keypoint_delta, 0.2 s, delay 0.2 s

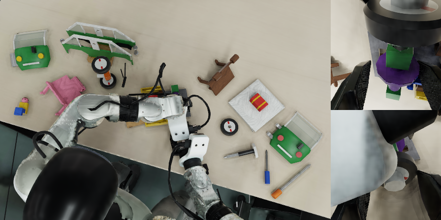R 43 896 226, -22 27 94, 93 35 12, 51. L 36 893 288, 15 95 29, -97 19 -14, 53. Camera 928, 0 95 30, 100 0 0

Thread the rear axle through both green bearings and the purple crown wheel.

R500500500538514505462486495 L499494502503498501495501500
